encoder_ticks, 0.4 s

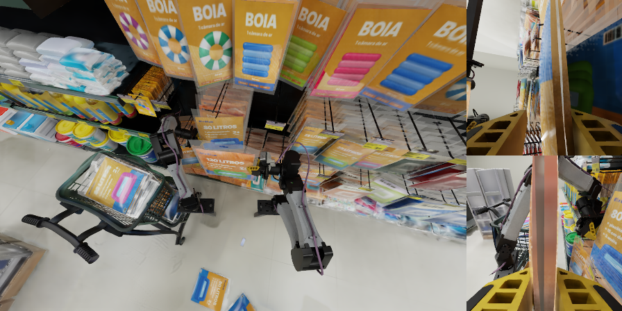R joints 5 36 27 -7 -77 -12, 150 -53 1114, 13 99 -7, 99 -13 -6, 16. L joints 17 126 98 -86 55 -70, 376 206 968, 2 -86 -52, 98 11 -14, 36. Camera -90 7 1731, 43 2 -90, 3 -100 -1
2109,2461,2355,1970,1174,1910,16,2245,3484,3164,1065,2678,1247,36

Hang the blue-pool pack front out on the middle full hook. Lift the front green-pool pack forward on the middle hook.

2109,2461,2355,1970,1174,1910,0,2290,3445,3155,1088,2507,1234,36
